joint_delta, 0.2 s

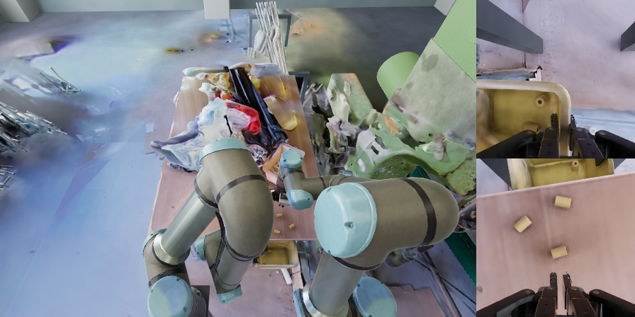R joints 97 -78 130 -142 -91 17, 405 -96 67, 0 0 -100, 16 99 0, 9. L joints 22 -55 157 -205 -95 -68, 219 21 -44, 0 -24 -97, 0 97 -24, 12. Camera -118 79 1039, 62 1 -78, 0 -100 -1

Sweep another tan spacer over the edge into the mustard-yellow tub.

R500525507469500500501 L500500500500500500488
